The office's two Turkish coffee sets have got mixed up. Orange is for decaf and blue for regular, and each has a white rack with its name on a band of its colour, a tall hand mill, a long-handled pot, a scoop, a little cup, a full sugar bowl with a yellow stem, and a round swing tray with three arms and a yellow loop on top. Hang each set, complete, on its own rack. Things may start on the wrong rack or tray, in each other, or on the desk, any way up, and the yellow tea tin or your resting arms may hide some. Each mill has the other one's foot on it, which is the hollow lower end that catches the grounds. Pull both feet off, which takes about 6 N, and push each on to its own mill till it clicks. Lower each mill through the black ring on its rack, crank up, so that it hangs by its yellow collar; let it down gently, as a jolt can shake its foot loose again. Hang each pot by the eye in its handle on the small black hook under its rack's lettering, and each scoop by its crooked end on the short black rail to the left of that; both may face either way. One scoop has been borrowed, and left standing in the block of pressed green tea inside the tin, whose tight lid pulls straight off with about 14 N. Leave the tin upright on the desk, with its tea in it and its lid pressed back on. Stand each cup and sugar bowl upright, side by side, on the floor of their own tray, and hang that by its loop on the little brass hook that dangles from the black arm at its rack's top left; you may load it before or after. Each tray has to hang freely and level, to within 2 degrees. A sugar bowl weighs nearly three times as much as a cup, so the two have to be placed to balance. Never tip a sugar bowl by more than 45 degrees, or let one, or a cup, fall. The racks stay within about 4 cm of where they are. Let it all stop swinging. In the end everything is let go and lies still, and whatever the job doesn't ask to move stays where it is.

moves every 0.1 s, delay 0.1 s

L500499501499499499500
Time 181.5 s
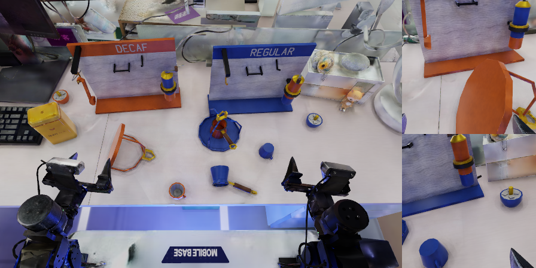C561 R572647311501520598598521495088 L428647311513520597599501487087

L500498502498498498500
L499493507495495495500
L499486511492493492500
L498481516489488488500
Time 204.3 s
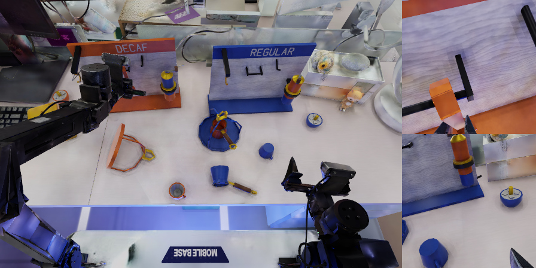C561 R572647311501520598598521495088 L441647377511551585599506484011

L500505502
L500507501
L500508501
L499507500
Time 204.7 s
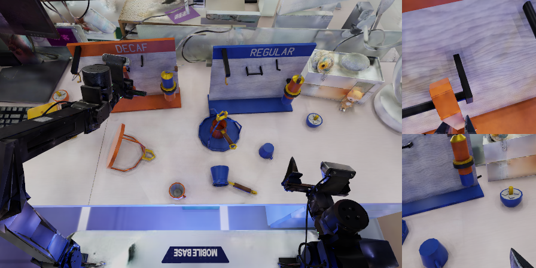C561 R572647311501520598598521495088 L442648378511550586599505484011

L499505500
L499503500
L499503500
L499503500
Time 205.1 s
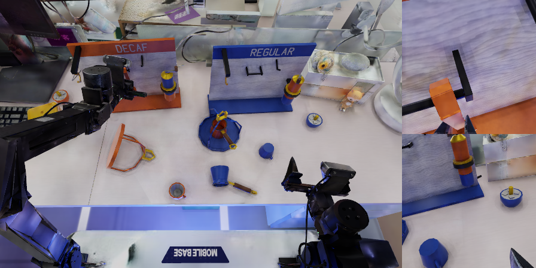C561 R572647311501520598598521495088 L441649378511550586599505484011

L499502500
L499502500
L499502500
L499502500
L499502500
L499502499
L499502500500499500520
L499502500500499500520
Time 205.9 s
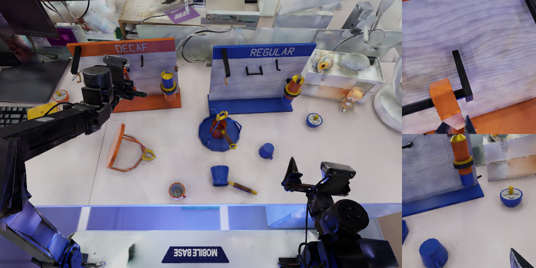C561 R572647311501520598598521495088 L441649378511550586599505484014

L500502499500499500515
hold
hold
hold
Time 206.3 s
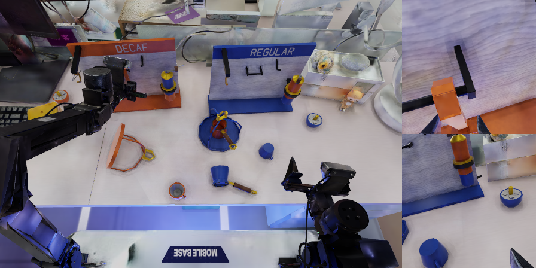C561 R572647311501520598598521495088 L441650378510550586599506485029

hold
L501498497
L501496495
L502491487
L504488480500500500500
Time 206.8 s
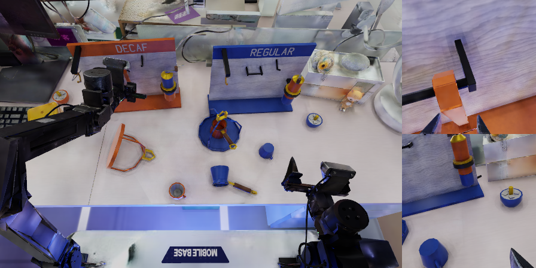C561 R572647311501520598598521495088 L441649376510550586599506485029

L509486474496502503500
L511487472493504505500
L515490470488507510500
L517492471484509515500
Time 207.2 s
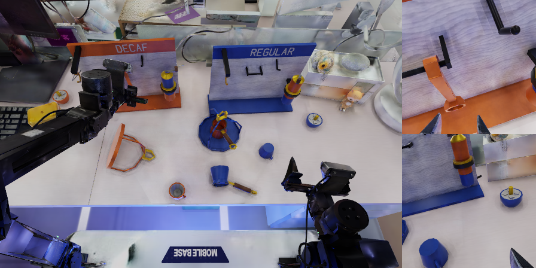C561 R572647311501520598598521495088 L445644368511554583598509481029

L519494469481512519506
L518496466480513520506
L515499464480514521506
L514500463480514521500
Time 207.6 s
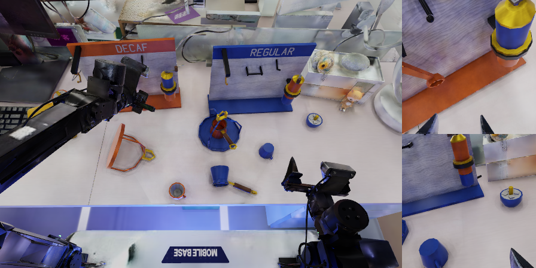C561 R572647311501520598598521495088 L453640358509572568590524463035

L512505464479515521505
L510508464479516522500
L507511465480516522505
L506513466481517521500
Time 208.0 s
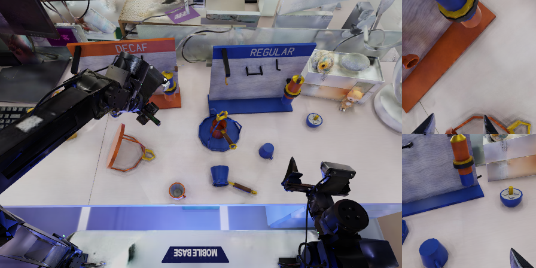C561 R572647311501520598598521495088 L459641346500587549573533440040

L504515469481517521500
L503516471481518520500
L502519474482518520505
L501521476482519520505
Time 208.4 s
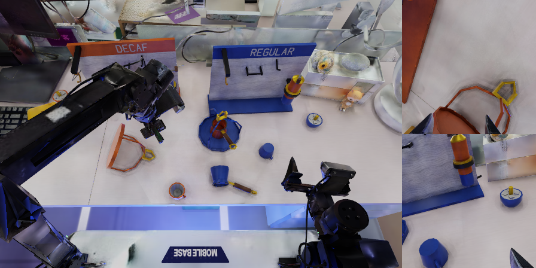C561 R572647311501520598598521495088 L463646336487595530549532419043

L499522478482519520506
L498523480482520520500
L497523482482520519500
L497522484482520519500
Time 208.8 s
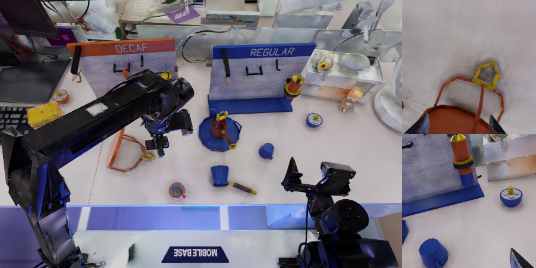C561 R572647311501520598598521495088 L464656330470594515521521405049

L496519487484518518500
L496516489485516516500
L495509491489511512505
L495504493492508508505
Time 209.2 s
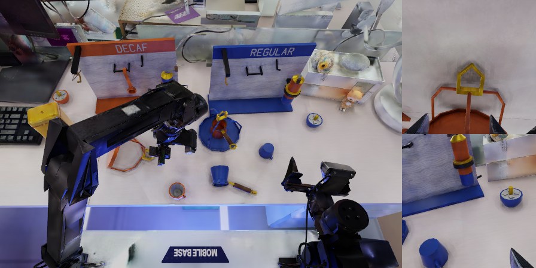C561 R572647311501520598598521495088 L465664326455589506497506400050

L495499495495504505500
L495498496497502503500
L495497496498501503500
L495497496498501503500
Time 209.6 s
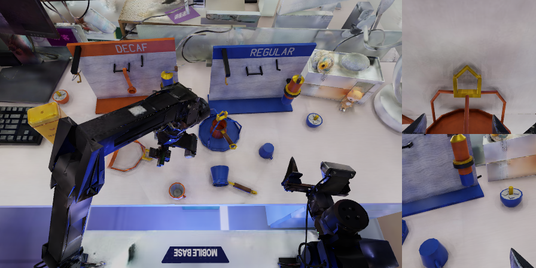C561 R572647311501520598598521495088 L465665326453588505493502400054

L495497496498500503500
L496498495497500503500
L496498495497500502500
L496498495498501502500
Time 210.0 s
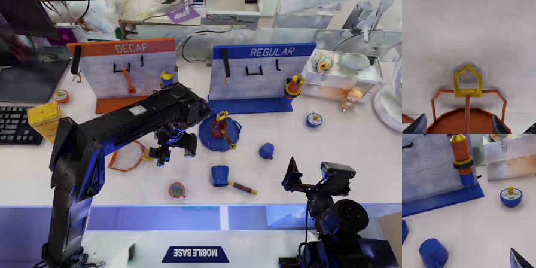C561 R572647311501520598598521495088 L465665326452588505492502400054

L496497495498501502500
L496497496498500502500
L496496496
L496496496
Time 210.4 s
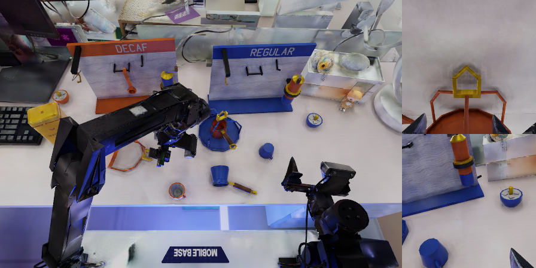C561 R572647311501520598598521495088 L465665326452588505492502400054

L496497496498500502500
L496497495498500502500
L496496495498500502500
L496496496498500502500
L495497496498501502500
L496497495498501502500
L496497496498500502500
L496496496
L496496496
L496496496498500502500
L496496496498500502500
L495496495498500502500
L495496495498500502500
L495497495498500502500
L494499495498500502500
L493502496498500502500
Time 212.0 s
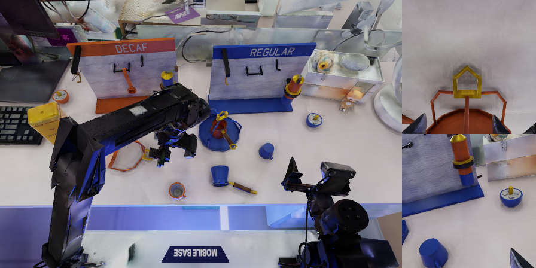C561 R572647311501520598598521494088 L465666326452588505492501400054

L490509497
L487515497
L489510498
L491507499
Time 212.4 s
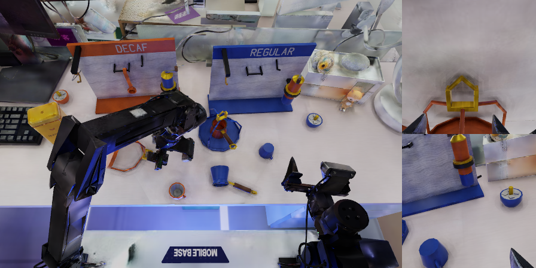C561 R572647311501520598598521494088 L462671325452588504493500400054

L490508499
L490509498
L491506498
L492504498
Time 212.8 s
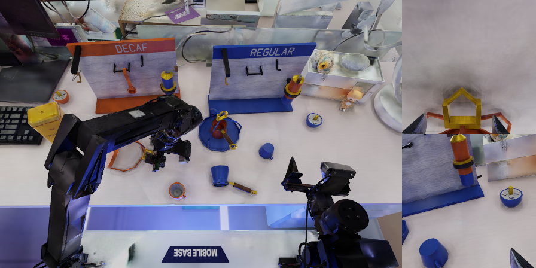C561 R572647311501520598598521494088 L460675326452588504493501400054

L492503497
L492503498
L492502498
L493501497
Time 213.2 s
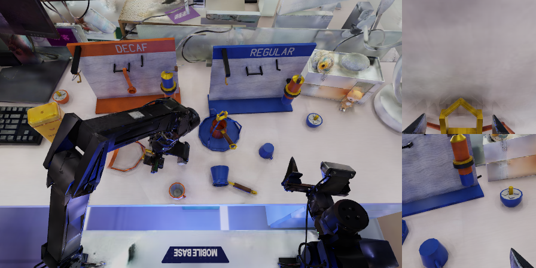C561 R572647311501520598598521494088 L459678326452588505492501400054

L493501497
L495499497
L495497497
L495497497499501502465
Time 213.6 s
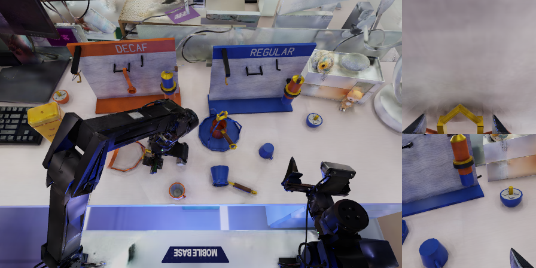C561 R572647311501520598598521494088 L458679326452588505492501400054

L495497497499501502465
L496497498499500501477
L496497498499500501486
L496497497499500501486
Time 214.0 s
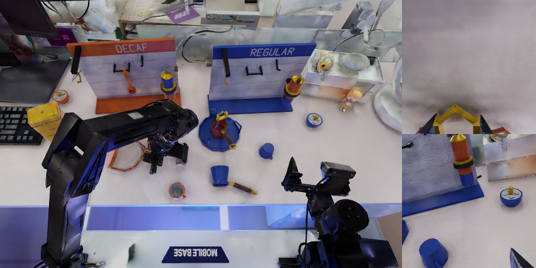C561 R572647311501520598598521494088 L458679326452588505492501400033

L496497497498500501486
L496497497
L496497497
L497497497
L497497497
L497497497
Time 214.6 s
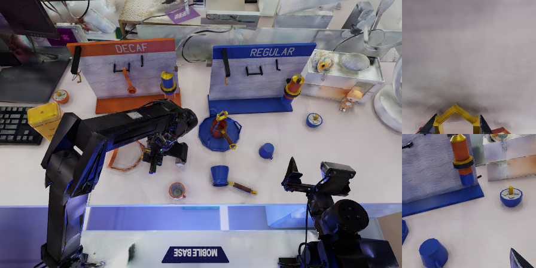C561 R572647311501520598598521494088 L458679326452588505492501400033

L497497496
L497497496
L498498498
L498498498
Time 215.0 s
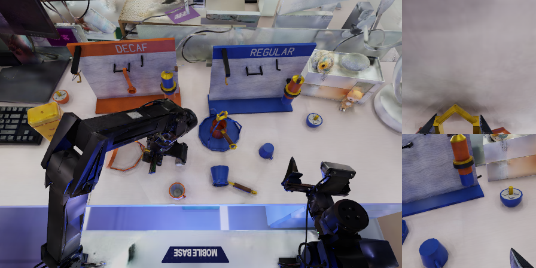C561 R572647311501520598598521494088 L457679326452588504492500400033

L498498498
L498498498
L498498498
L498498498
L498498498
L498498498
L498498498
L498498498
L498499498
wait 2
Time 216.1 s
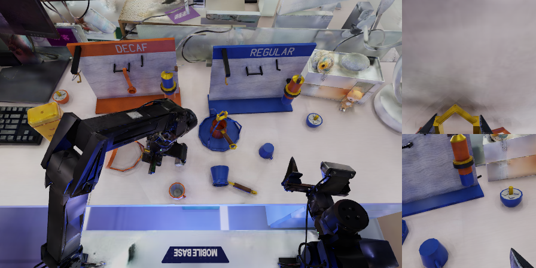C561 R572647311501520598598521494088 L457679325452587503492499400033

hold
L499498500
L499497500
L500492500
L500487500
L500479500
L500474500
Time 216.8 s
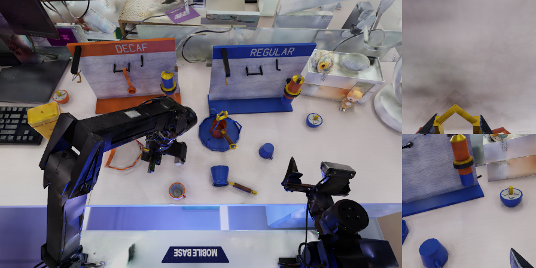C561 R572647311501520598598521494088 L457675325451587503492499400033

L500472500
L499474499
L499481498
L500487498
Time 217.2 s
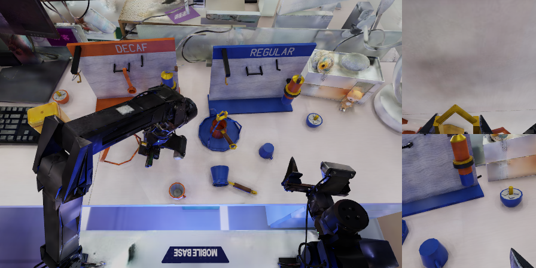C561 R572647311501520598598521494088 L457666326452587504492499400033

L500494499
L500497500
hold
hold
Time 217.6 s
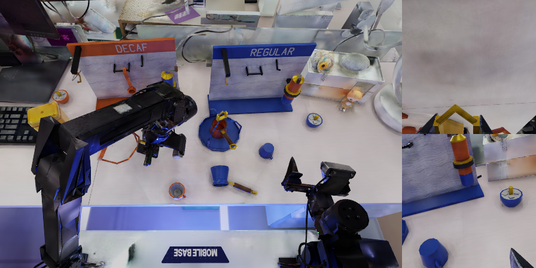C561 R572647311501520598598521494088 L457664325451587503492499400033

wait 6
L499499501502499499490
L498499501503497498490
L494497504508493494490
L490496507512489490490
L487492511516485486490
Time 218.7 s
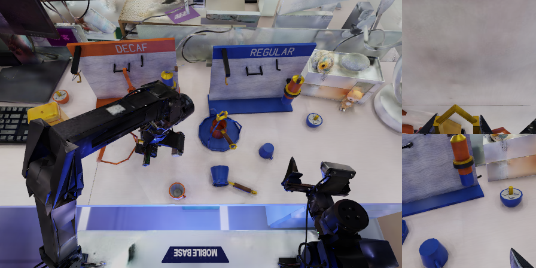C561 R572647311501520598598521494088 L455662326455589506497506400033

L488491513519483484490
L489490514520482484490
L489490514520482483490
L489490515521483483490
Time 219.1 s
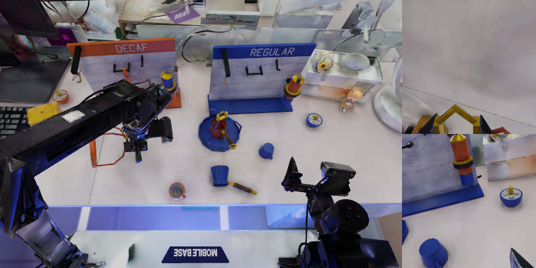C561 R572647311501520598598521494088 L449658329469593519521526406033

L489489516521483483490
L489488517521483482490
L489488517521483482490
L488487518522484482490
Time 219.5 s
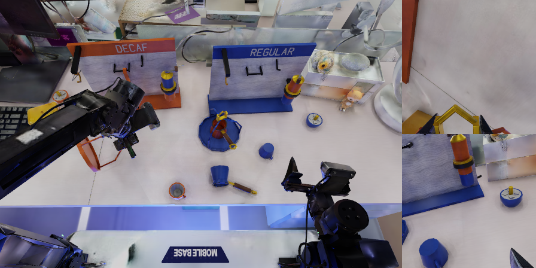C561 R572647311501520598598521494088 L443653333482591537547541422033

L489486518523484482490
L488484519523485482490
L488483519524485481490
L487483520524486481490
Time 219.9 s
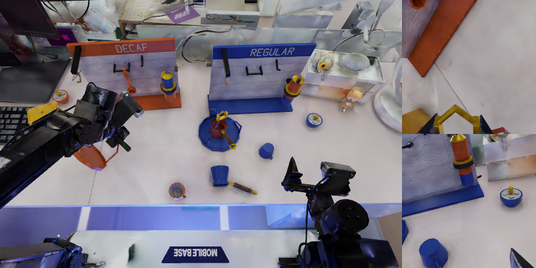C561 R572647311501520598598521494088 L437648337490581557570546446033

L488481520525487481490
L487480520526487482490
L486478520527488482490
L486477520527489482490
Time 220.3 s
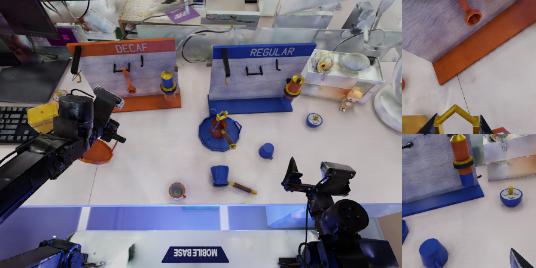C561 R572647311501520598598521494088 L431644341493564576587541473033

L486475519528490482490
L485474518529491482490
L484473518530491482490
L485472517530492484490
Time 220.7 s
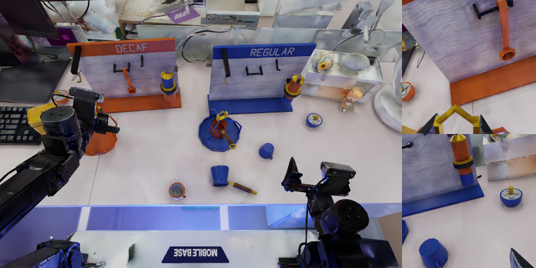C561 R572647311501520598598521494088 L423638347491537593597524500033

L485472516529494485490
L487474513527495488490
L489475510524497490490
L493480506518498493490
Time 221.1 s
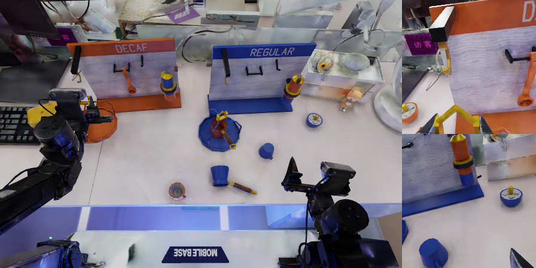C561 R572647311501520598598521494088 L418633351487514598599509512033

L496483504513499495490
L499488502509500498490
L499492501506500499490
L500493500504501500490
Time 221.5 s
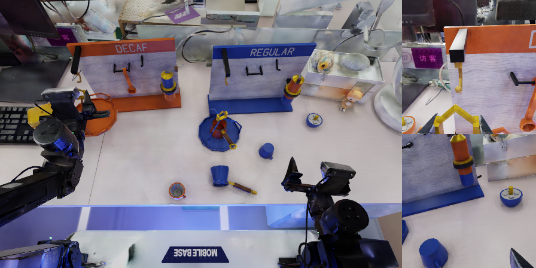C561 R572647311501520598598521494088 L416630352486504599599502514033

L500494500503501500490
L501495500503501500490
L501495500503501500490
L501494501503501500490
L501494501503501500490
L501495500503501500490
L501494500504501500490
L501494501504501500490
L501494501504501500490
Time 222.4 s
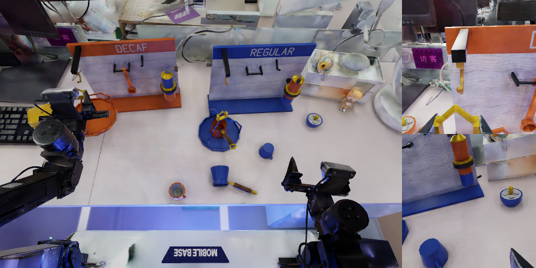C561 R572647311501520598598521494088 L416630352486504599599502514033

L501494500503501500490
L501493500503501500490
L501494500503501500490
L501494501503501500490
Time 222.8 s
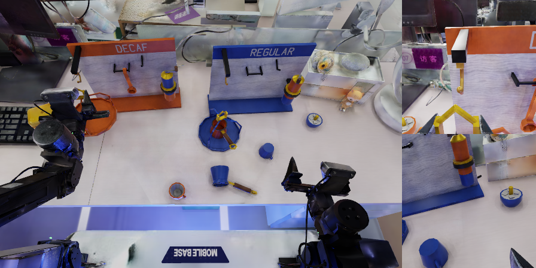C561 R572647311501520598598521494088 L416630352486504599599502514033

L501494501504501500490
L501494501504501500490
L501494501504501500490
L501494500503501500490
L501494500503501500490
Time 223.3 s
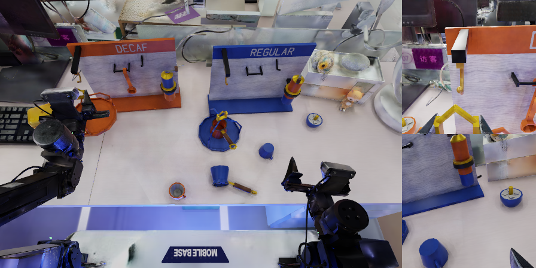C561 R572647311501520598598521494088 L416630352486504599599502514033

L501494500503501500490
L501494501503501500490
L501494501503501500490
L501494500503501500490
L501494500504501500490
L501494501504501500490
L501493501504501500490
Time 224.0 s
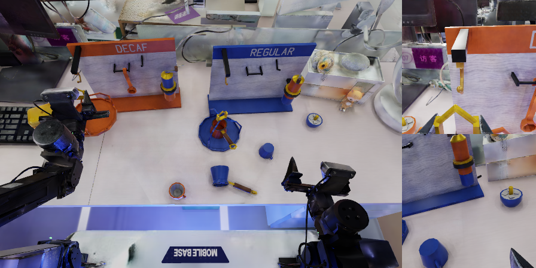C561 R572647311501520598598521494088 L416630352486504599599502514033

L501494501503501500490
L501493500503501500490
L501493501504501500490
L501493501504501500490
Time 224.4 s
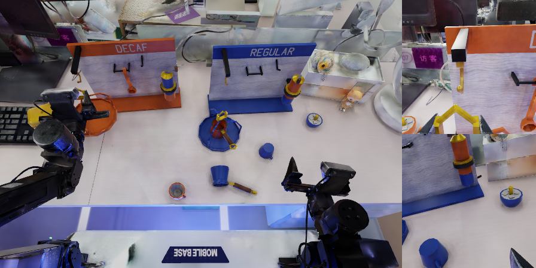C561 R572647311501520598598521494088 L416630352486504599599502514033

L501492501504501500490
L501492501504501500490
L501493501504501500490
L501493501504501500490
L501492501504501500490
L501493501504501500490
L501493501504501500490
L501492501504501500490
L501493501504501500490
L501493500504501500490
L501493500504501500490
L501493501504501500490
L501493501504501500490
L501493500503501500490
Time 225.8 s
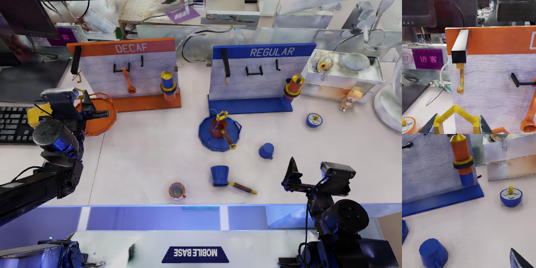C561 R572647311501520598598521494088 L416630352486503599599502514033

L501493500503501500490
L501494501503501500490
L501494501504501500490
L501494501504501500490
L501493501504501500490
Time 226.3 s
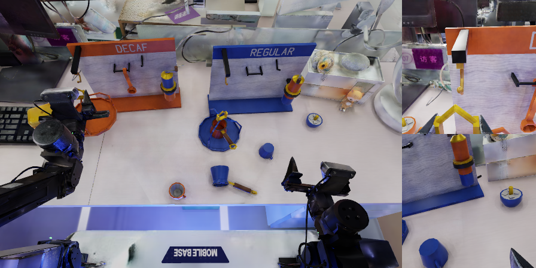C561 R572647311501520598598521494088 L416630352486503599599502514033

L501493501503501500490
L501493501503501500490
L501494501503501500490
L501493501504501500490
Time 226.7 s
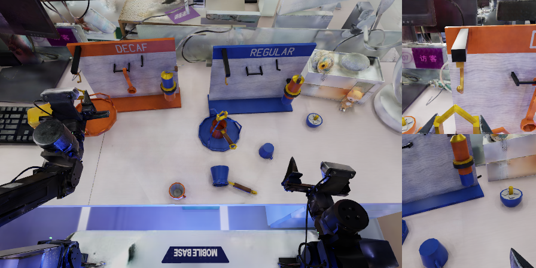C561 R572647311501520598598521494088 L416630352486504599599502514033

L501492501504501500490
L501492501504501500490
L501492501504501500490
L501491501505501500490
L501490502505501500490
L500490504505501499490
L500490506505501499490
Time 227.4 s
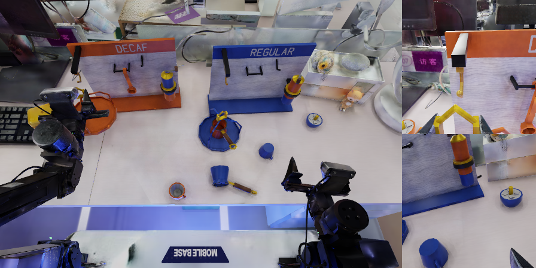C561 R572647311501520598598521494088 L416629352486502599599502514033

L500490506505501500490
L501491507504501500490
L500493508503500500490
L500494508503500500490
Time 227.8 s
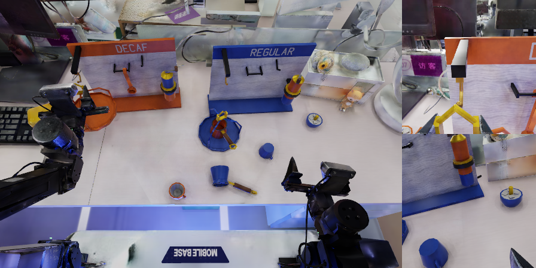C561 R572647311501520598598521494088 L416627355486500599599501514033

L500495506503501500490
L499494506503501500490
L499494507503500500490
L500494508
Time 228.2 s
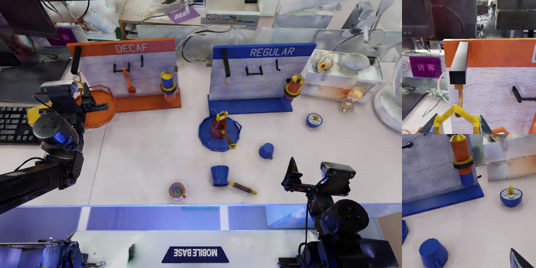C561 R572647311501520598598521494088 L415627357486499599599501514033

L500495506
L500497506
L500499506
L499499507
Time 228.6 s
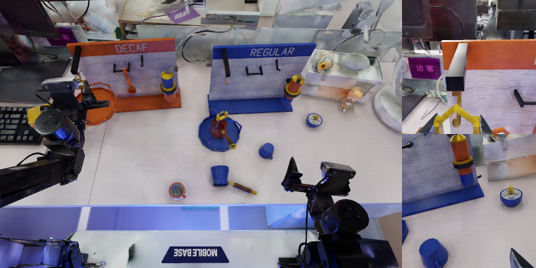C561 R572647311501520598598521494088 L415628359486500599599501514033

L499499506503501500490
L500500504503501500490
L501501504503501500490
L501499503503500500490
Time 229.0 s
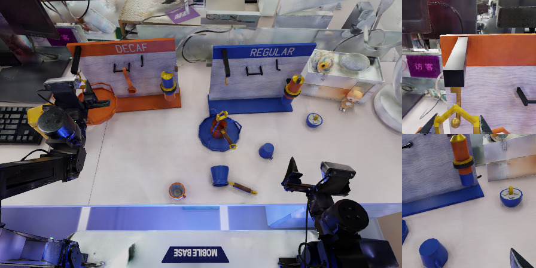C561 R572647311501520598598521494088 L415630361486500599599501514033

L501499502503500500490
L500499502503500500490
L500499502503500500490
L501500501503501500490
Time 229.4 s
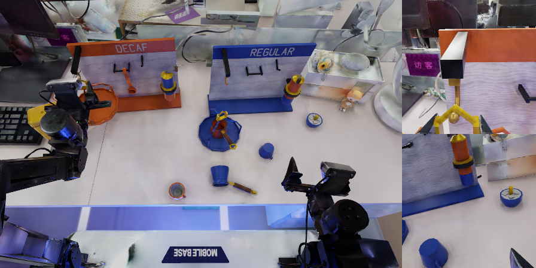C561 R572647311501520598598521494088 L415632362486500599599501514033

L501501500503501500490
hold
L501503500
L501506500
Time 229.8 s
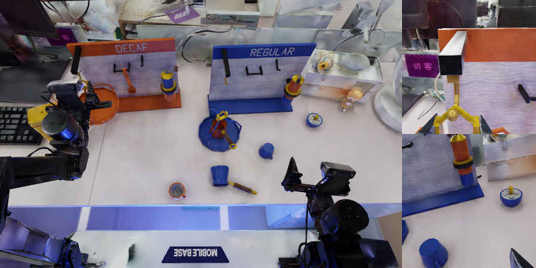C561 R572647311501520598598521494088 L415632362486498599599501514033

L501506499
L501508499
L501511499
L500512499
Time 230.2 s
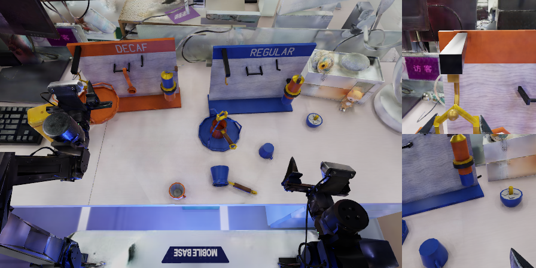C561 R572647311501520598598521494088 L415632362486495599599500514033

L500513499
L500500500500500500490
hold
L500502500
